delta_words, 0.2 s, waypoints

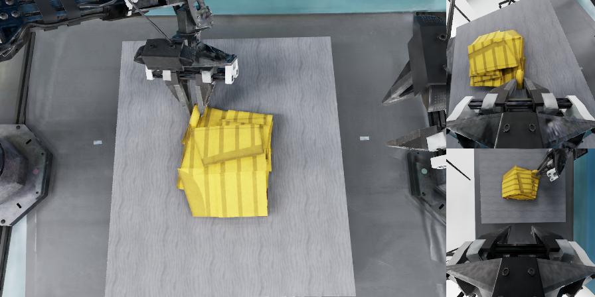R 205 490 181, -50 87 1, 1 0 100, 51. L -66 666 271, 3 72 -70, -97 20 16, 14. Camera 790, -2 96 29, 100 2 0

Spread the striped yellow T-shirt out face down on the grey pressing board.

R right 0 tipaway 0 open 1 L up 3 away 1 tipaway 0 close 14
